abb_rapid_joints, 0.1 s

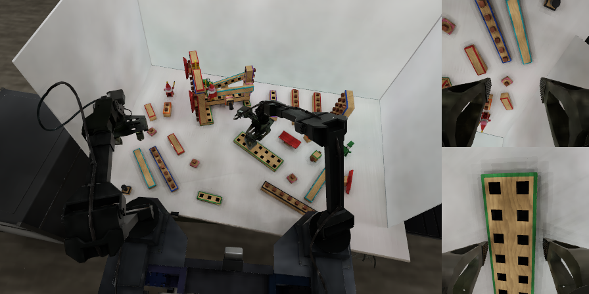R joints 22 37 2 11 56 -36, 389 -80 32, -14 11 -98, 77 -61 -18, 67. L joints 16 -29 39 -1 70 -1, 230 352 261, 16 4 -99, -29 96 -1, 55. Camera -197 31 996, 50 3 -87, 7 -100 1
T_ROB_R: MoveAbsJ [22.5,36.7,1.9,11.0,55.8,-35.6], vmax, fine, tool0;
T_ROB_R: g_MoveTo 66.6;
T_ROB_L: MoveAbsJ [15.7,-28.8,39.0,-1.1,70.3,-1.4], vmax, fine, tool0;
T_ROB_L: g_MoveTo 54.8;

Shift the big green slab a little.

T_ROB_R: MoveAbsJ [22.3,37.5,1.4,11.1,55.2,-36.0], vmax, fine, tool0;
T_ROB_R: g_MoveTo 67.8;
T_ROB_L: g_MoveTo 54.9;
